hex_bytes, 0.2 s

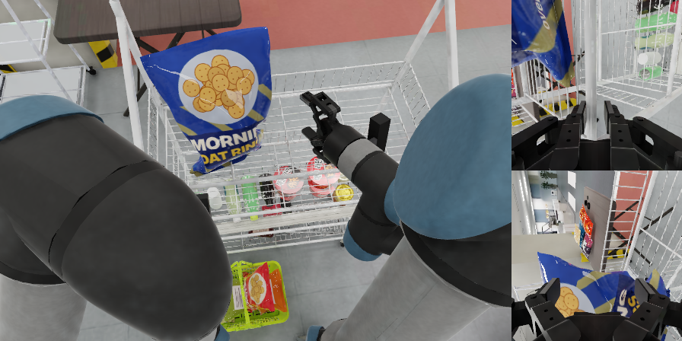R 110 581 404, -46 34 82, 15 94 -31, 85. L -182 766 299, -9 70 71, 9 71 -70, 21. Camera 1651, 0 91 42, 100 -1 0

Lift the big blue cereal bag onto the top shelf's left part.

8008008008008008000098078107F0800800800C18
